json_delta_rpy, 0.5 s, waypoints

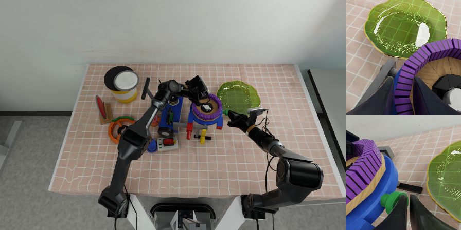R 402 -225 130, 81 48 -35, 36 -86 -35, 3. L 481 -91 173, 25 -72 -65, -94 -34 2, 20. Camera -42 36 947, 47 2 -88, 1 -100 -2

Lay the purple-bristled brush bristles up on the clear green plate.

{"right": {"position": {"x": -0.1, "y": -0.4, "z": 0.0}, "rotation": {"roll": 0.4, "pitch": -0.5, "yaw": 0.5}}, "left": {"position": {"x": -7.1, "y": 20.0, "z": -1.3}, "rotation": {"roll": -0.2, "pitch": 0.9, "yaw": 20.6}, "grip": 0.00}}
